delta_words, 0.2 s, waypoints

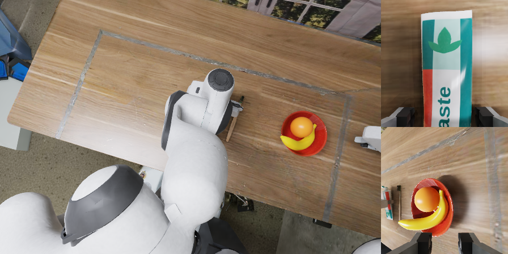R 534 701 71, -51 84 18, 79 54 -29, 26. L 80 847 221, 0 100 0, -94 0 34, 62. Camera 865, 0 99 17, 100 0 0

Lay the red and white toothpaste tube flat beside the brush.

R right 0 close 1 L left 2 up 1 near 3 tipaway 0 open 1
